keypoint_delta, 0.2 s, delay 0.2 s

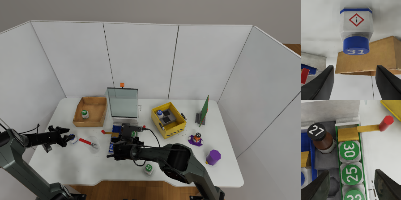R -95 801 409, 6 77 63, 99 3 -13, 56. L -453 840 455, 51 66 55, -73 -1 69, 53. Camera 923, 1 76 65, 100 -2 0

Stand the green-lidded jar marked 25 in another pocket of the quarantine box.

R500529507496500500505500499 L503486511495518486488526467
